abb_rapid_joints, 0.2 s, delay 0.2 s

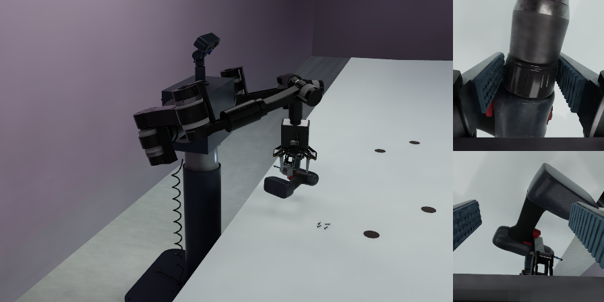R joints 18 61 -77 117 89 134, 451 -101 182, -4 32 -95, -99 -11 0, 81. L joints -14 82 -72 78 -96 -51, 414 76 89, 0 1 -100, 24 97 1, 49. Torso joints 81. Base. Camera 759 -1741 853, -31 89 -34, 94 33 0
T_ROB_R: MoveAbsJ [18.0,61.3,-76.5,117.2,89.0,134.3], vmax, fine, tool0;
T_ROB_R: g_MoveTo 81.5;
T_ROB_L: MoveAbsJ [-13.6,82.5,-71.6,77.9,-96.3,-50.6], vmax, fine, tool0;
T_ROB_L: g_MoveTo 49.0;
Set_torso [81.0];
Set_base [0.0,0.0,0.0];

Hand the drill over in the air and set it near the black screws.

T_ROB_R: MoveAbsJ [16.7,67.0,-73.8,116.0,87.1,136.1], vmax, fine, tool0;
T_ROB_R: g_MoveTo 84.4;
T_ROB_L: MoveAbsJ [-14.4,86.7,-71.0,76.7,-95.9,-73.5], vmax, fine, tool0;
T_ROB_L: g_MoveTo 6.5;
